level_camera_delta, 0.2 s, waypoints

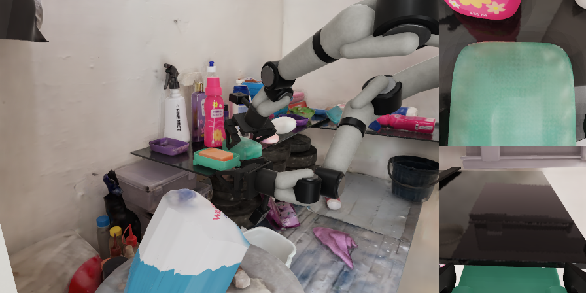R 25 291 709, -77 0 63, -63 0 -77, 71. L 64 260 840, -30 83 48, 85 0 52, 88. Camera 574, 0 31 95, 100 0 0

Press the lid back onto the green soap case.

R500500500500500500494 L499501499500499500502
